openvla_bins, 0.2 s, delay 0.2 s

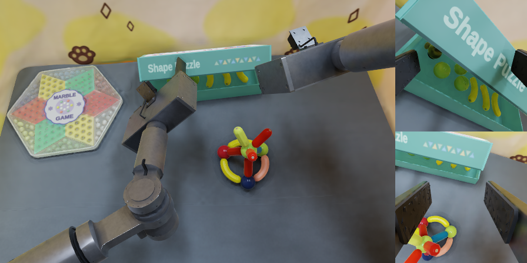R 150 -112 513, -19 -10 98, 93 -33 14, 52. L -72 -123 636, 2 -68 73, 70 -51 -50, 93. Camera 647, -1 -41 -91

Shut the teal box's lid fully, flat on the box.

128 128 128 128 128 128 142 129 129 128 128 128 128 254
